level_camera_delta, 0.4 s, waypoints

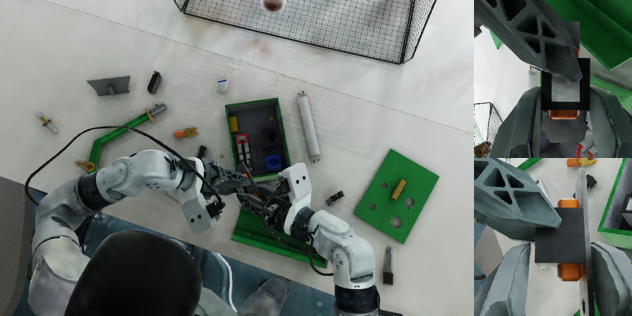R 17 795 163, -77 40 50, 63 62 48, 38. L -1 786 174, 78 63 -2, -62 76 -16, 28. Camera 889, -1 96 28, 100 1 0

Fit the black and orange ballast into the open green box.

R504497500501498500498 L500500500500500500487
